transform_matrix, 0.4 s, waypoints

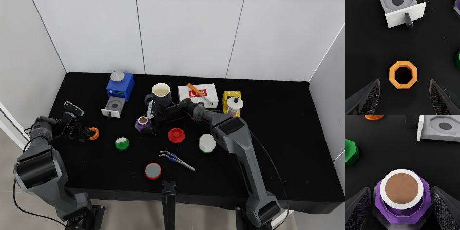R 382 116 21, 4 83 -56, 100 -5 0, 73. L 306 343 78, 49 -29 -82, -50 -87 0, 62. Camera -243 -19 961, 58 1 -81, 2 -100 0
right matrix: 0.028 0.999 0.041 0.382 0.560 -0.050 0.827 0.116 0.828 0.000 -0.561 0.021; gripper: 0.073
left matrix: 0.713 -0.498 0.493 0.306 -0.408 -0.867 -0.286 0.343 0.569 0.003 -0.822 0.078; gripper: 0.062

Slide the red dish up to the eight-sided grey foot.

right matrix: 0.009 1.000 0.028 0.377 0.591 -0.028 0.806 0.059 0.806 0.009 -0.591 0.054; gripper: 0.084
left matrix: 0.713 -0.498 0.493 0.306 -0.408 -0.867 -0.286 0.343 0.570 0.003 -0.822 0.078
